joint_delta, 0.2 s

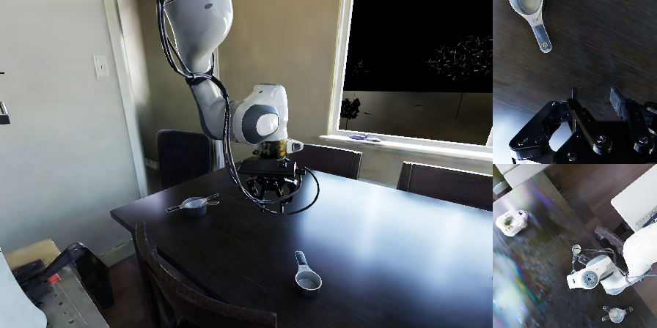R joints -12 31 4 -121 -7 155 -26, 580 -78 122, 4 -2 -100, -40 92 -3, 51. Camera 69 -423 478, 71 62 -33, 65 -76 -1

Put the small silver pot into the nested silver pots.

R449479514482486488396501
